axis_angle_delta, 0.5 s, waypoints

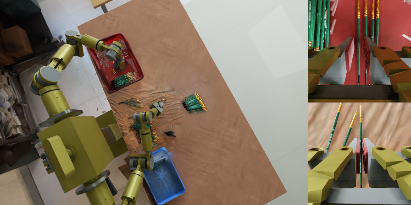R 519 25 19, 36 13 -92, 25 -97 -4, 4. L 353 442 33, -20 -2 -98, -12 99 0, 15. Camera 426 -26 1287, 4 7 -100, 89 -46 0

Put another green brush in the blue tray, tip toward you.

right position: 0.0 0.0 0.3; gripper: 0.0
left position: -0.2 -0.1 1.9; gripper: 1.8
